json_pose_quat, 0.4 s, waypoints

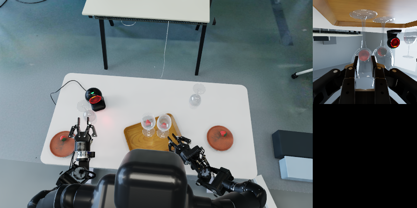R 371 -94 112, 75 62 -25, -63 77 0, 26. L 392 364 194, 97 14 21, -15 99 1, 44. Camera -41 -29 1293, 45 3 -89, 10 -100 2
{"right": {"position": [0.371, -0.094, 0.112], "rotation": [0.577, -0.264, 0.744, 0.208], "gripper": 0.026}, "left": {"position": [0.392, 0.364, 0.194], "rotation": [0.776, -0.042, 0.626, 0.060], "gripper": 0.044}}

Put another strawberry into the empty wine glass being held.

{"right": {"position": [0.374, -0.094, 0.114], "rotation": [0.579, -0.265, 0.742, 0.208], "gripper": 0.028}, "left": {"position": [0.394, 0.369, 0.180], "rotation": [0.775, -0.051, 0.626, 0.065]}}
